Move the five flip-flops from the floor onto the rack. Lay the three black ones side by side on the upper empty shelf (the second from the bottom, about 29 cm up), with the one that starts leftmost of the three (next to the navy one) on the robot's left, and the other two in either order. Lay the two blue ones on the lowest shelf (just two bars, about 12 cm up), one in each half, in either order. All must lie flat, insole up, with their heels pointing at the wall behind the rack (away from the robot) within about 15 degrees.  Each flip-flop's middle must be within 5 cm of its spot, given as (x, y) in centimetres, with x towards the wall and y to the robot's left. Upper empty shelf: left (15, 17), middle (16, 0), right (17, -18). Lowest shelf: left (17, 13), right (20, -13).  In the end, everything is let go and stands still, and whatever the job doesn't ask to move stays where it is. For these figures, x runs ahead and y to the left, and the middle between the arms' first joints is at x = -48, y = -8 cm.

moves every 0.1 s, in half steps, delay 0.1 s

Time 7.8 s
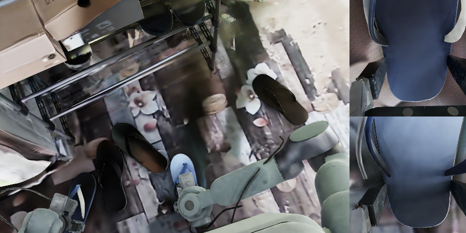C576 R514831251501600499595499532073e591722284 L411830235500600499596500472070e400688176

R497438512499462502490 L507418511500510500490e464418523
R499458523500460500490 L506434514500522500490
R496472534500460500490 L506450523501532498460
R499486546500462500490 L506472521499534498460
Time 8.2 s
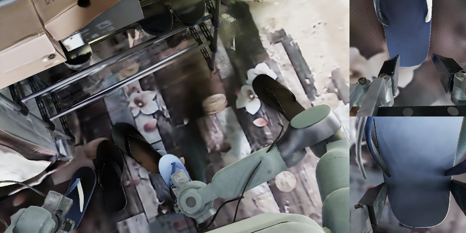C576 R513820255501600499580500560073e590715293 L411815237500600500591500458029e393674179

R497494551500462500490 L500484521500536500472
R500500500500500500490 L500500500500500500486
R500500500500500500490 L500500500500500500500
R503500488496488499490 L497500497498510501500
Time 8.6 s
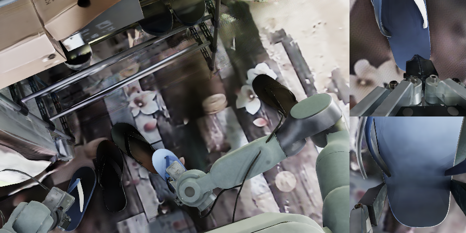C576 R513820257501600498572501570073e588711297 L411814239500600500585500448000e393672180

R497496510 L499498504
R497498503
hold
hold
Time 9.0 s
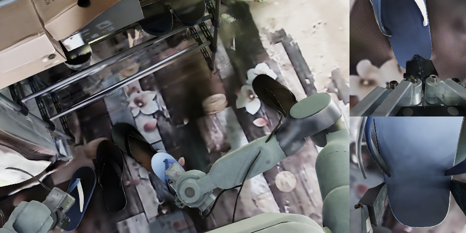C576 R513819259501600498570500571073e588711297 L410813240499600500584500446000e393672180

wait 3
L500500500500500500540
L500500500500500500540
L500500500500500500540
L500500500500500500540
L500500500500500500540
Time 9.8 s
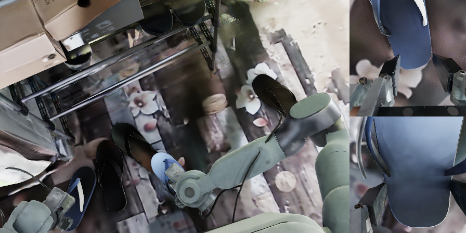C576 R513819259502600498570500572073e588711297 L410813240499600499584500446047e393673180

L500500500500500500540
L500500500500500500534
L500500500500500500520
L500500500500500500509
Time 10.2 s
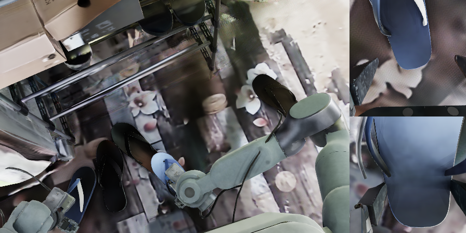C576 R513819259502600498570500572073e588711297 L410813240499600499584500446100e393673180

hold
hold
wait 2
L498512501500486500500
L494526505500474500500
